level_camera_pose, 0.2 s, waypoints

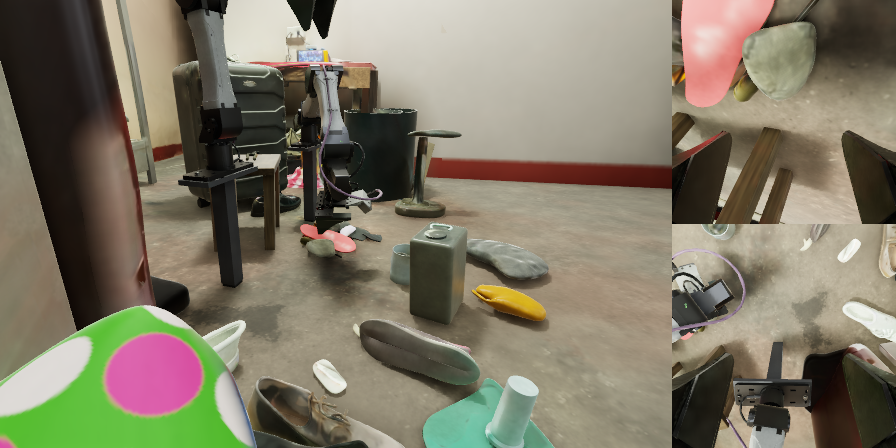R -36 -119 758, 45 88 -14, -31 1 -95, 87. L -37 366 1040, 3 95 31, -6 31 -95, 86. Camera 490, 0 34 94, 100 0 0
R491470439545588486469501405087 L491591510503595531494531405086

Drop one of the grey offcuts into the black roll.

L492592511501594533495533406087
